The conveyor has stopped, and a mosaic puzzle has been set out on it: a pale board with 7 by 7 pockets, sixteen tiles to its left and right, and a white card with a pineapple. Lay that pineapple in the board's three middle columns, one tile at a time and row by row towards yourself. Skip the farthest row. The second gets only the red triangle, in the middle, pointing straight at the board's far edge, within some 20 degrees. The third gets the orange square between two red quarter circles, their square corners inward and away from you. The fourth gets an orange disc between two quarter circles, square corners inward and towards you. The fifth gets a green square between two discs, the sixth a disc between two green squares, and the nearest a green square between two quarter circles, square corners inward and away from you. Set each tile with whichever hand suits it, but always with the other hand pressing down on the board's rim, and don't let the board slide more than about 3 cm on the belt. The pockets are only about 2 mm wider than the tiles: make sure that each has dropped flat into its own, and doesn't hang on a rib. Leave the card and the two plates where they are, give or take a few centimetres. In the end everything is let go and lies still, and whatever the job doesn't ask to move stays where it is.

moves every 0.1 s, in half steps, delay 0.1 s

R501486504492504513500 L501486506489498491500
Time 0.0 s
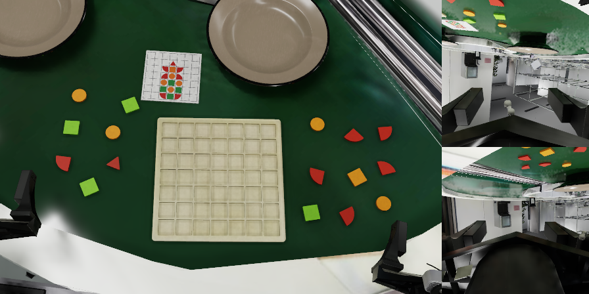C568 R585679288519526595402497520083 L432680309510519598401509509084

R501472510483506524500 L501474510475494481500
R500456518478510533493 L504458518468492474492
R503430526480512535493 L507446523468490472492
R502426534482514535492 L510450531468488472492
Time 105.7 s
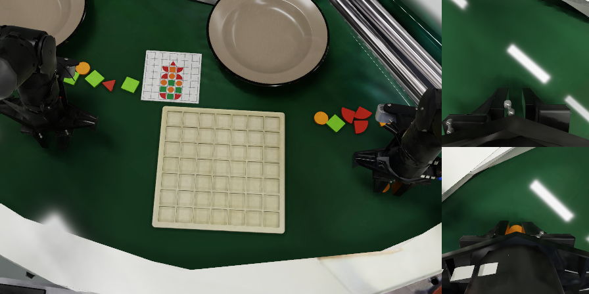C568 R583711312496598479401499513018 L443712332498598478401501514017

L502494500
L502496500
L500496500
L500496500
L502496500
L502496500
L502496500
L502496500
R501504504496500501500 L503500504
R501508508494500501500 L501504506
R501512510492500501500 L501508510
R501512510492500501500 L504514512
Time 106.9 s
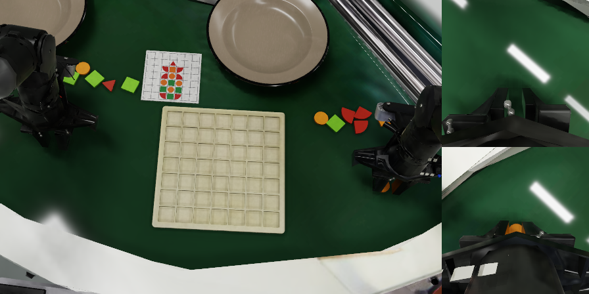C568 R583712313496597477401499513018 L443712332498598479401501514017

R501510508492500501500 L502516512
R501504504 L501512510
L503508508
L503504508
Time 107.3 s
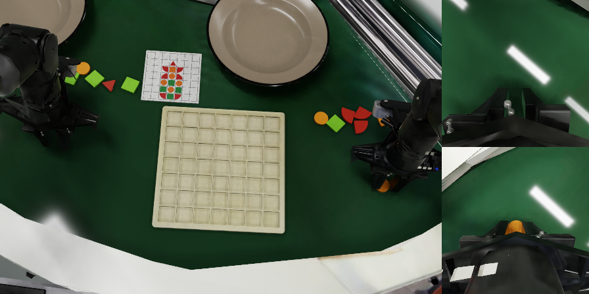C568 R584714315495596474401499513018 L443713333497597477401501514017

L501504508
L501504508
L501504506
L501504506
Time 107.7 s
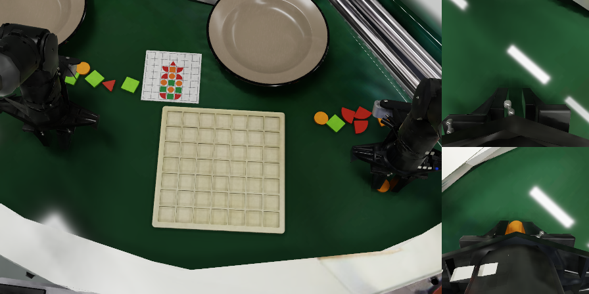C568 R584714315495596473401499513018 L443713333498597478401501514017

L501504506
L501504506
L501504506
L501504506
L503504504
hold
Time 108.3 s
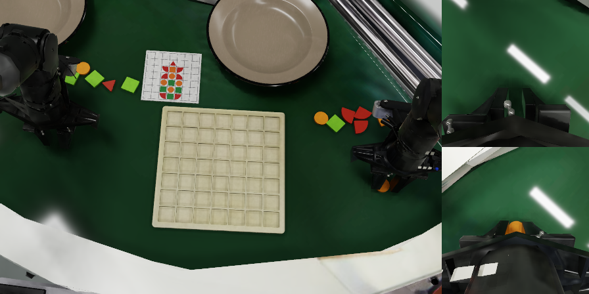C568 R584714315495596473401499513018 L443714333498598478401501514017

hold
hold
R497490476 L498492472
R493482450502500500500 L493482444498498500500
R491476433 L489474421
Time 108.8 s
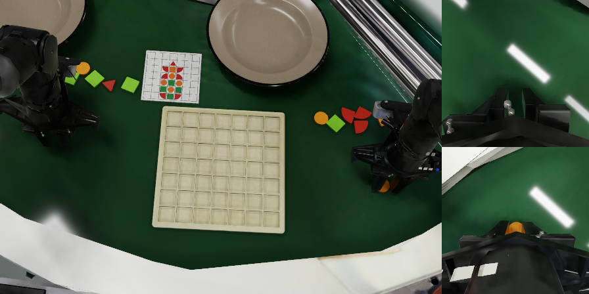C568 R583712313495596473401499513018 L442713332498598478401501514017

R493484448504500499500 L492478437
R493504450502500500500 L493490434498500500500
R493520444 L492500424496500501500
R493524448498500500500 L495504430
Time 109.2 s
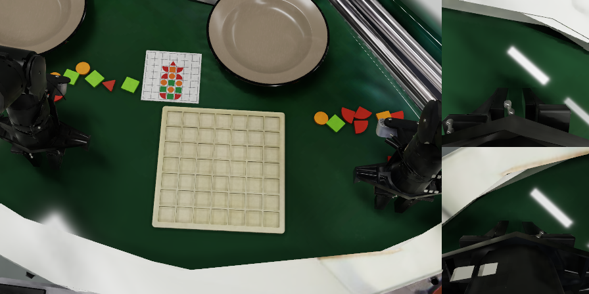C568 R582709303495596474401499513018 L440710321498598478401501513017

R496526466 L494510428494500501500
R496530484 L496516422492500501500
R497528492 L497516430490500501500
R497528496 L497522450492500501500
